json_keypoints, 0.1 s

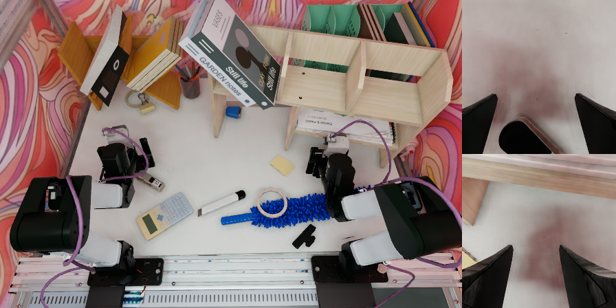R 338 -278 50, 94 -7 -34, -6 -100 2, 56. L 358 339 48, 89 18 -43, 21 -98 2, 93. Camera -112 14 849, 50 0 -86, -1 -100 -1
{"right": {"points": [225.3, -269.9, 91.5, 340.2, -239.9, 49.5, 335.3, -316.1, 51.1]}, "left": {"points": [251.3, 317.5, 99.2, 369.6, 284.0, 49.3, 345.7, 394.8, 47.0]}}

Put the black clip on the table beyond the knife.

{"right": {"points": [197.3, -263.6, 100.3, 308.7, -234.2, 49.4, 304.3, -310.1, 53.0]}}
